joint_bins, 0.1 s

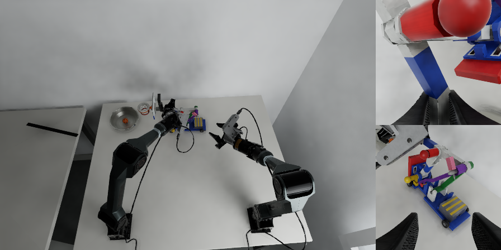R joints 7 86 -34 -62 -38 28, 360 -137 180, 69 61 -39, 71 -67 22, 56. L joints -35 121 -95 51 42 41, 510 94 157, 75 12 -66, -65 35 -67, 20. Camera -187 15 1029, 57 -2 -82, -4 -100 -1

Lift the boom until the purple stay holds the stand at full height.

128 128 128 128 128 128 154 130 126 130 128 126 130 45
